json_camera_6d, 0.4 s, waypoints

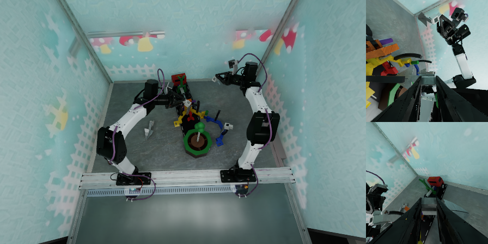R 208 -274 910, -79 -36 50, 61 -34 72, 26. L -2 -120 851, 94 -3 33, 31 -28 -91, 26. Camera 953, -1 -48 -88
{"right": {"position": [0.208, -0.274, 0.910], "rotation": [0.091, -0.870, -0.485, 0.607, -0.338, 0.719], "gripper": 0.026}, "left": {"position": [-0.002, -0.120, 0.851], "rotation": [-0.121, -0.958, 0.259, 0.309, -0.284, -0.908], "gripper": 0.026}}

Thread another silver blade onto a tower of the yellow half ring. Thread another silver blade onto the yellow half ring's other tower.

{"right": {"position": [0.208, -0.274, 0.910], "rotation": [0.091, -0.870, -0.485, 0.607, -0.338, 0.719], "gripper": 0.000}, "left": {"position": [-0.001, -0.121, 0.848], "rotation": [-0.114, -0.963, 0.244, 0.299, -0.268, -0.916], "gripper": 0.000}}
